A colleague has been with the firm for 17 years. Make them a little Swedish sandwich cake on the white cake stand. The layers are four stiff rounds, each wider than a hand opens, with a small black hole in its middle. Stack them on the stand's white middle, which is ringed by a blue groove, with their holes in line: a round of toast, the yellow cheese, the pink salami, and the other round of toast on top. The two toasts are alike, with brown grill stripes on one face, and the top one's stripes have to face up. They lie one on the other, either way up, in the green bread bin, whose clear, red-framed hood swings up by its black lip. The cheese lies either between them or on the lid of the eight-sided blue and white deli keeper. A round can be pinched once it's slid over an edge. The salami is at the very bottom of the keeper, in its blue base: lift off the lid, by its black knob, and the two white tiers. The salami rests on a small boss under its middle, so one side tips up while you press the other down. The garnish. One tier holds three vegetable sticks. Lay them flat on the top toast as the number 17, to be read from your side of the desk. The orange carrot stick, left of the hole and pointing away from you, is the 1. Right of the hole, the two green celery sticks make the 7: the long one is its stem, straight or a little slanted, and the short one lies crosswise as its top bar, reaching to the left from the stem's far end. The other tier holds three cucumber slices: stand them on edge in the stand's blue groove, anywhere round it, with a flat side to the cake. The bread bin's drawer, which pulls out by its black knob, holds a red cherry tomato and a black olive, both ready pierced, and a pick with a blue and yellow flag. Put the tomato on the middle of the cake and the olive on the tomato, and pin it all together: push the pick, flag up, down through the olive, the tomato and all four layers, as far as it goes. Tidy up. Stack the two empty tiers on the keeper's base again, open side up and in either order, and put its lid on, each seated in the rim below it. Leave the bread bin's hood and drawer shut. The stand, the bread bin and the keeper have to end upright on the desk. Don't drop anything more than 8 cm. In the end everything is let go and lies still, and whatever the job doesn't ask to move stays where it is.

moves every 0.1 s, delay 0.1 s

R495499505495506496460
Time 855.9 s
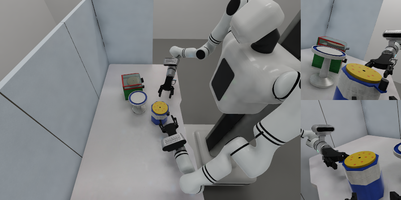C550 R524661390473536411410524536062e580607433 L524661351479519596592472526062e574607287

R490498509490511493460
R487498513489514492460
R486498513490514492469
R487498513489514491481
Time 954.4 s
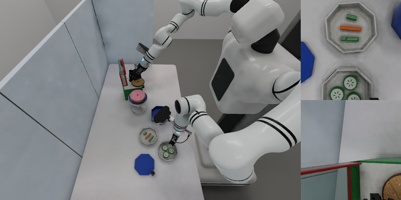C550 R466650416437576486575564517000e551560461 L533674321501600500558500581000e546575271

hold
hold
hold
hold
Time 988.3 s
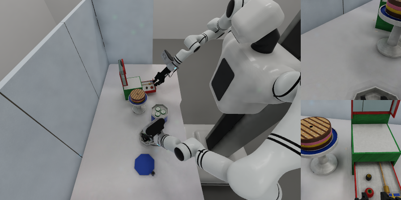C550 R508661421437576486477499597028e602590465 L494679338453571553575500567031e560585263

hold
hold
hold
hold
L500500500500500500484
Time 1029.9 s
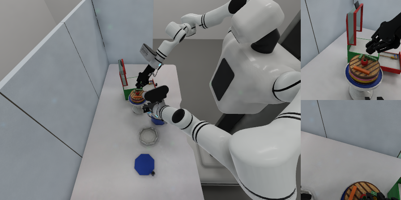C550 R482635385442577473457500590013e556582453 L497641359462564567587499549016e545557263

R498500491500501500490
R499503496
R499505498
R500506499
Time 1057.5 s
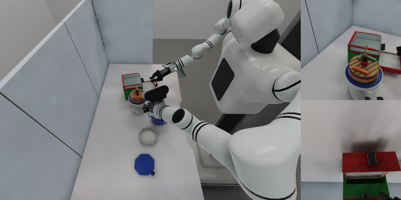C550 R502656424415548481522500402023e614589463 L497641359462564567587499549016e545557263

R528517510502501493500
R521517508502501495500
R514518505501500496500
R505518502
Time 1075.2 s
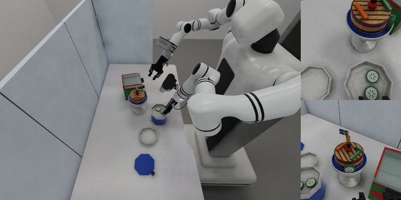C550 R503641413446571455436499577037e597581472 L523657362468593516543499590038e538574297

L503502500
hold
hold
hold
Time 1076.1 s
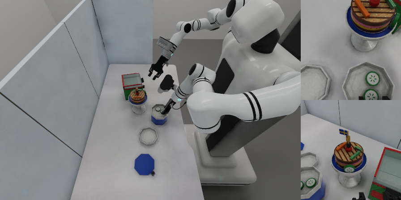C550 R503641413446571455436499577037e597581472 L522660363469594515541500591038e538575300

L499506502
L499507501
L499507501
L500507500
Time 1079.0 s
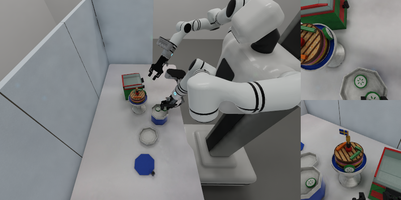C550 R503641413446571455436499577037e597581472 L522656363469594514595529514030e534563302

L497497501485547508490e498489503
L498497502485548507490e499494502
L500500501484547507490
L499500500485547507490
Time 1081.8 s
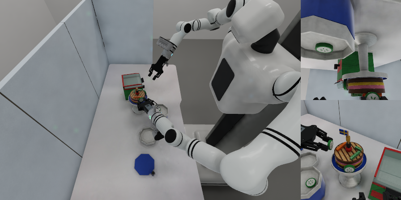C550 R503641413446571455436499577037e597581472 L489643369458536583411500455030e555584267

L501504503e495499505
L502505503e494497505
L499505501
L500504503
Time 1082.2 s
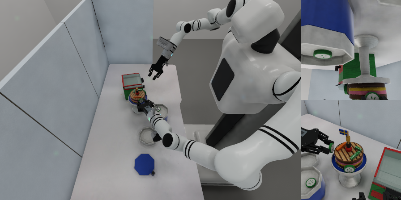C550 R503641413446571455436499577037e597581472 L489646369459535584410500457030e554585269

L501505503
L502506502
L502505502
L502503502e495496503
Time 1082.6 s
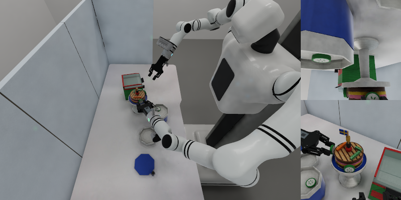C550 R503641413446571455436499577037e597581472 L489648370459534584410500456030e554586271

L502501502e495495502
L498496501
L499498500
hold
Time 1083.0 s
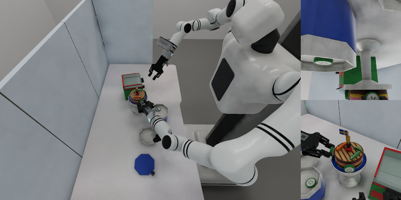C550 R503641413446571455436499577037e597581472 L490649370459535585410500457030e553585272

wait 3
L499500502
L499502503501500501490
L499504503
L501504503
L501506501
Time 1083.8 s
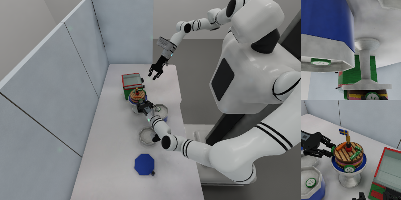C550 R503641413446571455436499577037e597581472 L489649371459533585410500457030e553586273

L501507501
L502506501
L503503501
L502502500
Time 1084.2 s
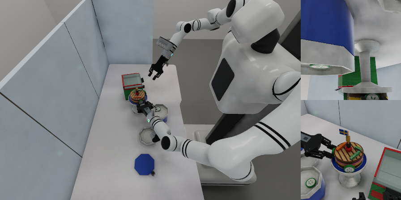C550 R503641413446571455436499577037e597581472 L489650371459533585410500457030e553587274

L502502500
L502502500
L502502500
L501502500
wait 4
L500501500500499500514
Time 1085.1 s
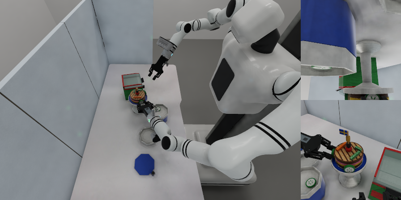C550 R503641413446571455436499577037e597581472 L489651371459533585410500457030e553587274

L500500500500500500508
hold
hold
hold
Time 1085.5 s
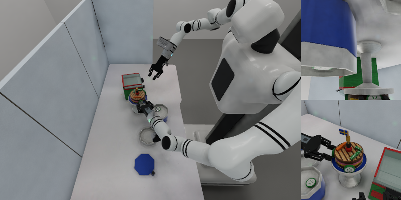C550 R503641413446571455436499577037e597581472 L489651371459533585410500457038e553587274

hold
hold
L504496491
L509491483499499499500
L513497485496498498500
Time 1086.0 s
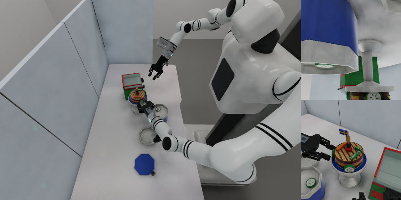C550 R503641413446571455436499577037e597581472 L491650370460533585410500457038e554587272

L515503492493498497500
L524509500490497495500
L527511502488497494500
L526511503489498494500
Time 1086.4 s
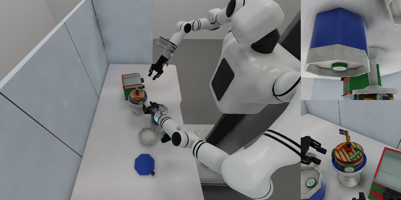C550 R503641413446571455436499577037e597581472 L499651368459545580411500454038e557584265

L513506501494498497500
L511505501495498497500
L513507502494499497500
L514504505496499497500
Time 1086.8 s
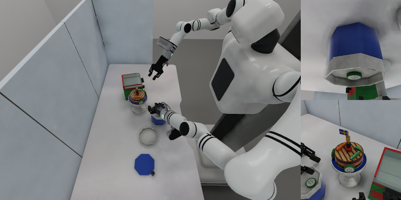C550 R503641413446571455436499577037e597581472 L506654368460555573412500452038e558584264

L511503504496499497500e505508503
L510503504497499498500
L510504503498499497500
L509503503498500498500
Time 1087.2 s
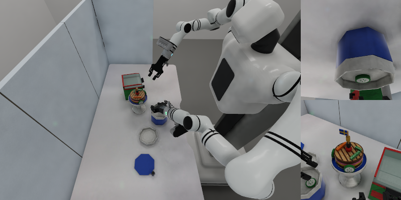C550 R503641413446571455436499577037e597581472 L509656369460560569413499451038e559587265

L507502503498500498500
L507502504498500498500
L506501503
L504499503
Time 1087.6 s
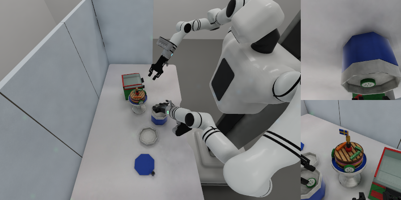C550 R503641413446571455436499577037e597581472 L512657370462564567413500451038e559587266

L501500501
L501500501
hold
L501505501500499500500
L502509500
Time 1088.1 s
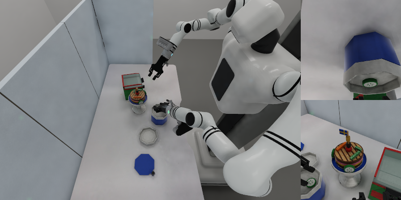C550 R503641413446571455436499577037e597581472 L513657370462564567413500451038e560588266

L502511499
L502509500499500499500
L502507500
L502507500
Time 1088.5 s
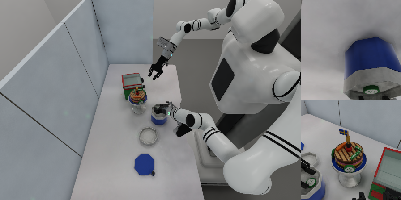C550 R503641413446571455436499577037e597581472 L513661370461564566414500450038e561590267

L501508500
L501508501
L501505501
L502502501
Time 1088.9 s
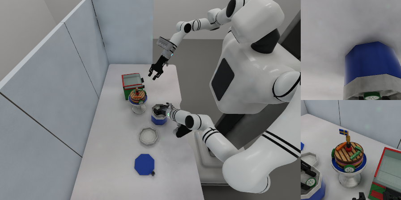C550 R503641413446571455436499577037e597581472 L513663370462565566414500450038e561591268

hold
hold
hold
L501501500500501500484
L501501500500501500484
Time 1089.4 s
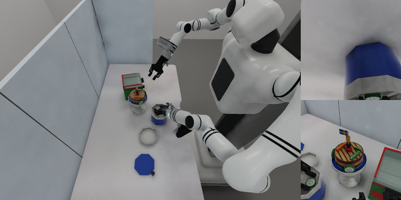C550 R503641413446571455436499577037e597581472 L513664370462565566413500450035e562591268

L499500499500500500490
L499500499500500500493
L499500499500500500493
L499500500500500500493
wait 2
L500491500
L500482500
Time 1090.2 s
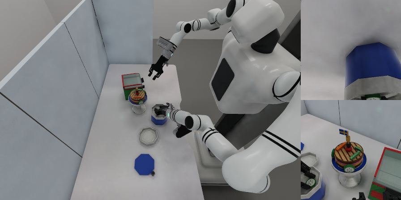C550 R503641413446571455436499577037e597581472 L513663370462565566413500450029e561590268

L499477500
L499478499
L499487499491514515490
L500496499483529530490e489488499
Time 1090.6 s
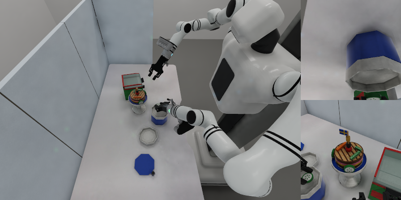C550 R503641413446571455436499577037e597581472 L514655370462565567411496454029e559587266

L498499499480534536490e489488500
L499499501481533535490
L499497501481534535490
L499496501481534535490
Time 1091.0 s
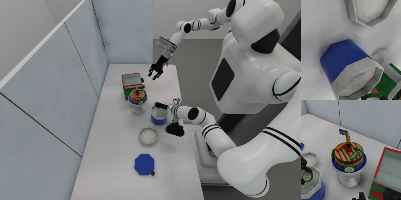C550 R503641413446571455436499577037e597581472 L514656370462565566417445507029e554582266

L498496501481534536490e494493501
L499497501481534535490e501501499
L501500501482532533490
L501500501482532533490
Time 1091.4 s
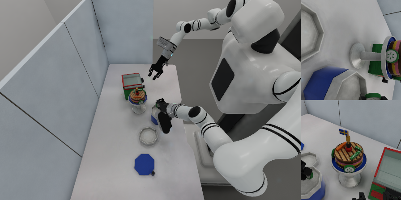C550 R503641413446571455436499577037e597581472 L513655370462565566473424559029e551578267

L501500501481533533490
L501500501481533533490
L499499500481533534490e502502499
L499500500481532534490
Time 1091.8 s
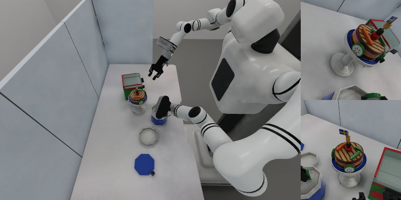C550 R503641413446571455436499577037e597581472 L513655370462565566543449574029e551578267

L501501500482531533490
L501500501481533534490
L495496504488511516490
L490492507496489501490
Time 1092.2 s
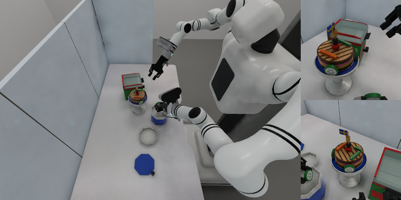C550 R503641413446571455436499577037e597581472 L513655370461565565585498553029e551580268

L490489511499483497490e505525522
L493490512498483496490e505527527
L495493510498483495490
L495491513499484496490
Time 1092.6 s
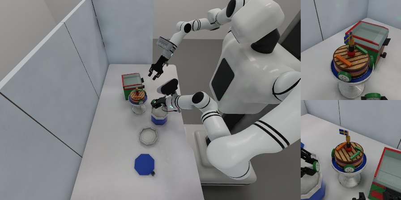C550 R503641413446571455436499577037e597581472 L506651372448569551570499572029e551586277

L493490512499484496490
L493491512498483496490
L493491512497483497490e485491549
L494490513498484497490e483483549
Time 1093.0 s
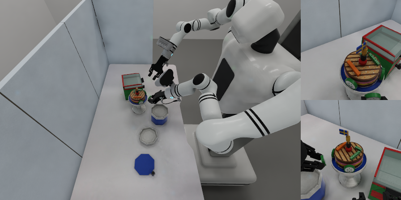C550 R503641413446571455436499577037e597581472 L502647374441573535549498587029e548589293

L491489512497486498490
L493492510497486497490
L498501509498490498490
L500508507499493499490e495485521
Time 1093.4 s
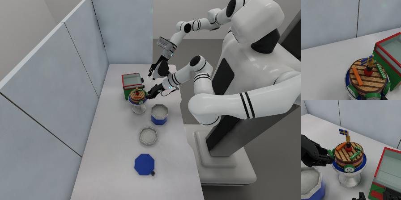C550 R503641413446571455436499577037e597581472 L498644378438576519529500596029e544584309

L500510503500497499490e491483510
L497504502
L497505498
L500506500
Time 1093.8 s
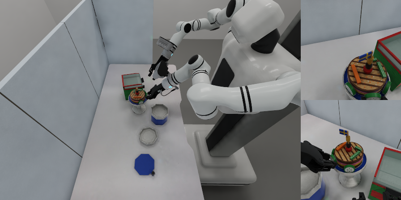C550 R503641413446571455436499577037e597581472 L498647379438577516525500597029e543580314

L501507500e494487505
L502508501e492483506
L497501500
L497500499
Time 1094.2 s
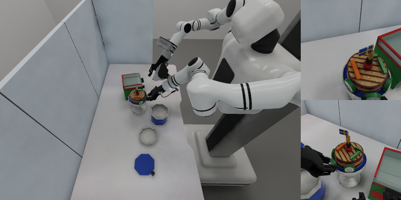C550 R503641413446571455436499577037e597581472 L498650379438577516525500597029e541577314

hold
hold
hold
L498501500
L496502500
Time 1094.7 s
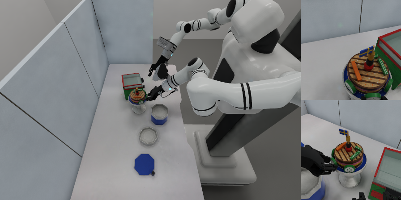C550 R503641413446571455436499577037e597581472 L498650379438577516525500597029e541576314

L497502500
Le496490504
L500504500e496490505
L498503501
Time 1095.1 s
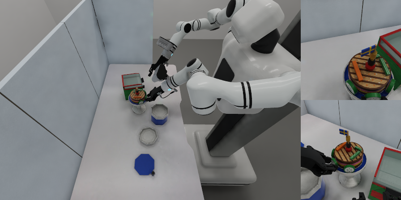C550 R503641413446571455436499577037e597581472 L497651379438577516525500597029e540575315

L500504500
L501502501
L501501501
hold
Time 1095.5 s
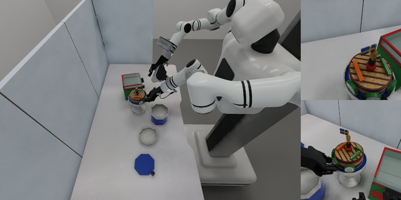C550 R503641413446571455436499577037e597581472 L496652379438577516525500597029e540574315

hold
L501500501500499500514
L501500501500499500509
L501500501500500500505
hold
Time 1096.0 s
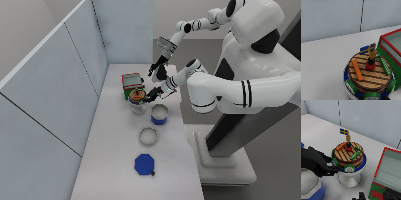C550 R503641413446571455436499577037e597581472 L497652379438577516524500597038e540574316

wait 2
L508495497
L517491494500499499500
L514494489500498497500
L507498485500497496500
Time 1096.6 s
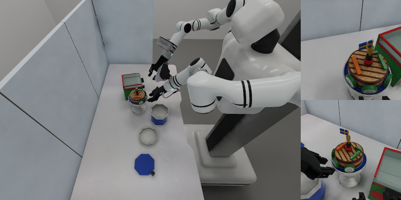C550 R503641413446571455436499577037e597581472 L501650378439577516524499597037e540574315

L502502473499494492500e491488484
L500505465500492489500e490486477
L496502472500493492500
L498505471500493491500
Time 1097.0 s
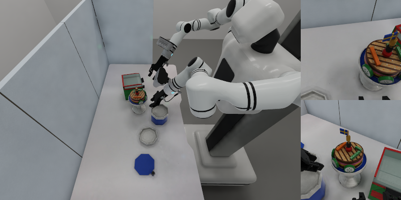C550 R503641413446571455436499577037e597581472 L503651368447584511516497599037e537571308

L501508468500492488500
L498506470500493490500
L498508471500493491500
L500511467500492489500
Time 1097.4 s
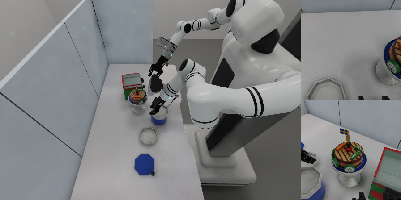C550 R503641413446571455436499577037e597581472 L503654357459591507507495600037e536569299

L499510470499492490500
L498512471500492491500
L500516471501492490500
L500516469500492490500
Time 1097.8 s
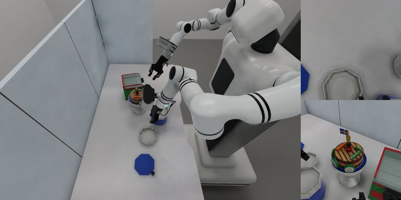C550 R503641413446571455436499577037e597581472 L503659345472596503496496600037e536569292

L500517471500493490500
L500519472500493490500
L500518472500492491500
L500511484500495494500
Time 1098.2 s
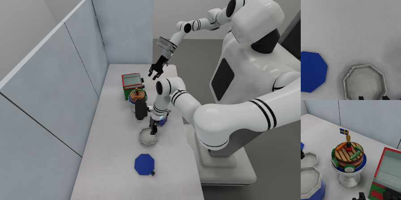C550 R503641413446571455436499577037e597581472 L504666333486599501486497599037e538571287

L500509487500496495500
L501509488501496495500
L502510488500496495500
L501508490500497496500
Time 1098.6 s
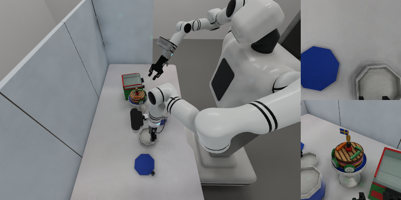C550 R503641413446571455436499577037e597581472 L504670327493600500480499598037e539572285

L501506494501498497500
L501505495501498497500
L501505495500498498500
L502505496500498498500
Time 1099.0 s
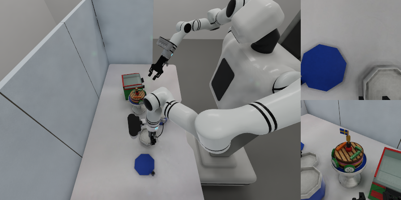C550 R503641413446571455436499577037e597581472 L504672324497600500478499597037e539573285

L502505496
L501504496500499498500
L501503498
hold
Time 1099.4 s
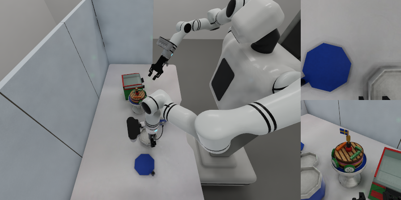C550 R503641413446571455436499577037e597581472 L504674322499600500476500597037e540574286

hold
hold
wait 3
L498505499500499500477
L496509499500499500477
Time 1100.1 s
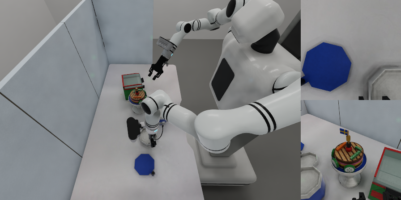C550 R503641413446571455436499577037e597581472 L504674322500600500476500597033e540574286

L497509500500499500486
L498507501
L498505501
L499505501
